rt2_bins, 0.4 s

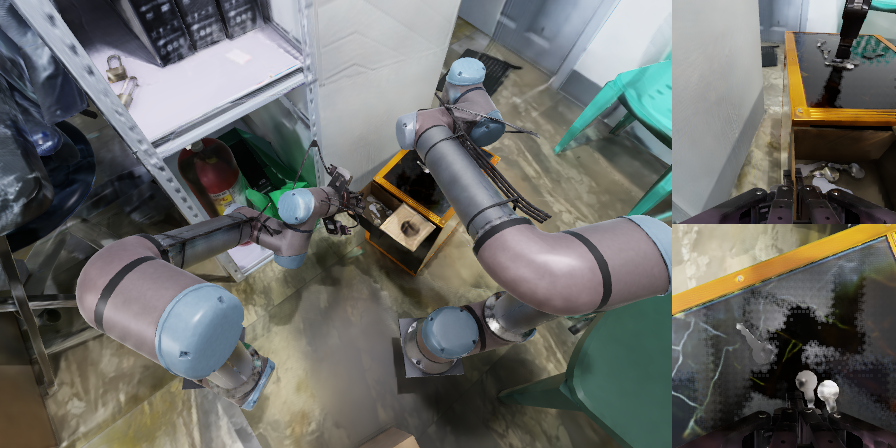R 490 -358 426, 0 0 -100, -41 91 0, 0. L 401 -127 388, 49 -54 -69, -72 -69 3, 4. Camera -144 -40 1262, 46 -2 -89, -5 -100 -1

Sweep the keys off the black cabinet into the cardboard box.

0 106 161 128 128 128 131 255 128 128 128 128 128 128 255
